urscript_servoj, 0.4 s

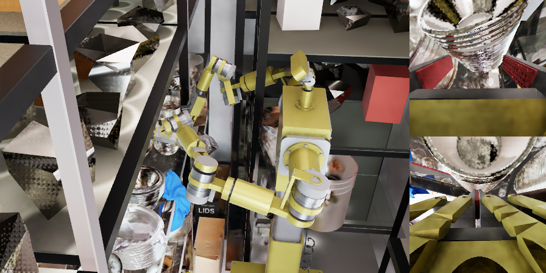R joints -28 81 -147 114 48 -117 -118, 491 -217 112, 36 10 -93, 29 -96 1, 0. L joints -11 100 12 -53 -121 41 37, 566 -145 88, 20 -69 -69, -97 -6 -23, 83. Camera 164 1489 1263, 11 -82 -56, -99 -14 0
servoj([-0.4962, 1.4109, -2.5689, 1.9962, 0.8407, -2.0418, -2.0680]) # right
rq_move(255) # right
servoj([-0.1851, 1.7383, 0.2127, -0.9337, -2.1060, 0.7088, 0.6533]) # left
rq_move(1) # left

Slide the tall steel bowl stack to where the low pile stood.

servoj([-0.5129, 1.4333, -2.5485, 1.9952, 0.8141, -2.0799, -2.0779]) # right
servoj([-0.1829, 1.7507, 0.2177, -0.9263, -2.1042, 0.6934, 0.6392]) # left
rq_move(0) # left
